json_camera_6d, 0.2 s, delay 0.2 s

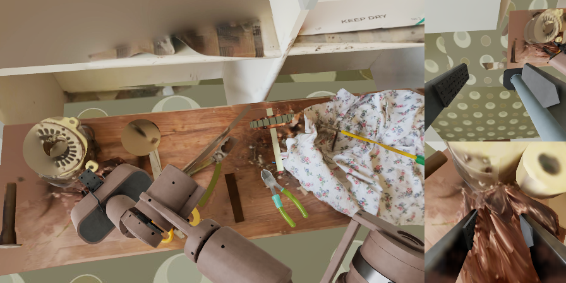R -251 96 763, -49 -8 87, 67 -68 31, 44. L -536 40 432, -5 32 94, 99 -7 7, 82. Camera 806, 8 -36 -93
{"right": {"position": [-0.251, 0.096, 0.763], "rotation": [-0.564, -0.732, -0.382, 0.666, -0.677, 0.312], "gripper": 0.044}, "left": {"position": [-0.536, 0.040, 0.432], "rotation": [-0.092, -0.943, 0.320, 0.995, -0.072, 0.074], "gripper": 0.082}}

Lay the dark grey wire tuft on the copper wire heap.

{"right": {"position": [-0.250, 0.096, 0.760], "rotation": [-0.567, -0.729, -0.384, 0.664, -0.680, 0.310], "gripper": 0.044}, "left": {"position": [-0.536, 0.043, 0.432], "rotation": [-0.092, -0.943, 0.320, 0.995, -0.072, 0.074], "gripper": 0.082}}
